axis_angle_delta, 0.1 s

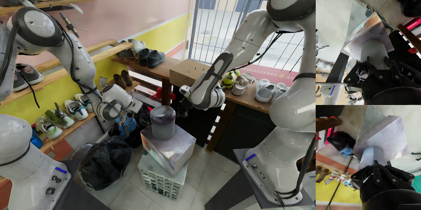R 350 -145 -34, 5 43 -90, -99 -8 -9, 0. L 335 37 -48, 6 -55 -84, 100 9 1, 61. Camera -235 0 624, 73 -3 -69, -6 -100 -2

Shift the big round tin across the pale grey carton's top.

right position: -0.3 0.2 -0.3; rotation: -1.00 0.08 0.04 0.3; gripper: 0.0
left position: 0.3 -0.5 -0.1; rotation: -0.50 0.02 -0.87 0.9; gripper: 6.1
